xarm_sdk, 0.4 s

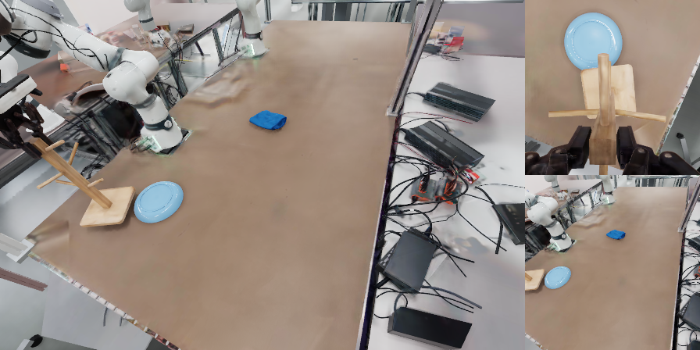R 425 78 360, 0 0 -100, 93 36 0, 25. Camera 588 880 734, -55 -35 -76, -41 91 -11
arm.set_servo_cartesian([424.8, 78.1, 360.4, -179.9, 0.2, 111.4])
arm.set_gripper_position(349)

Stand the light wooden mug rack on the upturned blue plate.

arm.set_servo_cartesian([381.8, 127.9, 364.4, -180.2, -0.1, 119.5])
arm.set_gripper_position(0)
